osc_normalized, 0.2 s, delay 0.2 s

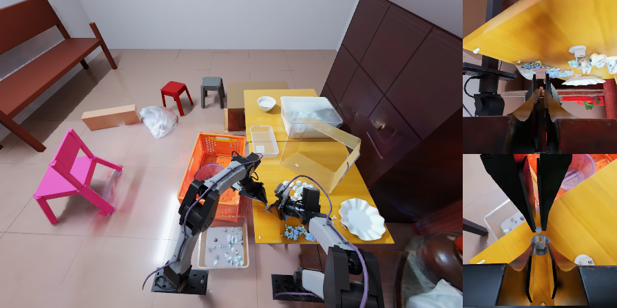R 284 -132 571, 44 77 -46, 84 -53 -9, 16. L 302 -100 590, -24 -43 -87, 87 -49 1, 6. Camera -54 16 1371, 62 4 -78, 5 -100 -1

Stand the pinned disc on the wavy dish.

[0.000, 0.000, 0.000, 0.000, 0.000, 0.000, 1.00, -0.010, -0.016, -0.016, 0.000, 0.000, 0.000, 1.00]
